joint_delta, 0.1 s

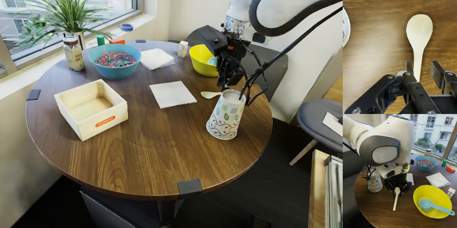R joints -10 3 3 -125 -1 126 128, 532 -66 38, -2 0 -100, 69 -72 -1, 32. Camera 423 511 400, 33 -67 -67, -85 -51 10

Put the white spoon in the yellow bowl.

R500500500474498534503501
